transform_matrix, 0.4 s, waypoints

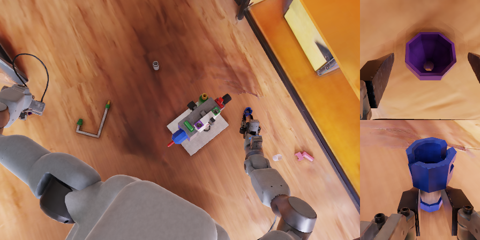R 565 -121 24, 77 39 -50, 46 -89 1, 21. L 105 795 39, -7 34 -94, -98 -22 0, 73. Camera 122 3 1427, 19 10 -98, 46 -89 0
right matrix: 0.441 0.458 0.772 0.565 0.235 -0.889 0.394 -0.121 0.866 0.008 -0.499 0.024; gripper: 0.021
left matrix: 0.203 -0.977 -0.072 0.105 -0.917 -0.215 0.336 0.795 -0.344 -0.002 -0.939 0.039; gripper: 0.073

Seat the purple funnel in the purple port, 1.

right matrix: 0.435 0.469 0.769 0.565 0.237 -0.883 0.404 -0.121 0.868 0.006 -0.496 0.024; gripper: 0.000
left matrix: 0.204 -0.976 -0.072 0.104 -0.915 -0.216 0.340 0.802 -0.348 -0.004 -0.938 0.029
